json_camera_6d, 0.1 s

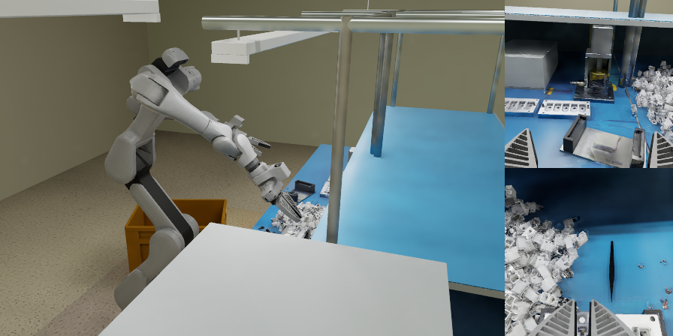R 163 178 1605, 64 75 14, -35 45 -82, 13. L 57 -85 2127, 87 45 -18, -34 30 -89, 119. Camera 848, 0 -94 -34
{"right": {"position": [0.163, 0.178, 1.605], "rotation": [0.681, -0.482, -0.552, -0.348, 0.450, -0.822], "gripper": 0.013}, "left": {"position": [0.057, -0.085, 2.127], "rotation": [0.346, -0.842, -0.414, -0.341, 0.299, -0.891], "gripper": 0.119}}

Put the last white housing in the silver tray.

{"right": {"position": [0.156, 0.191, 1.589], "rotation": [0.680, -0.489, -0.547, -0.344, 0.446, -0.826], "gripper": 0.000}, "left": {"position": [0.057, -0.085, 2.127], "rotation": [0.346, -0.842, -0.414, -0.341, 0.299, -0.891], "gripper": 0.119}}
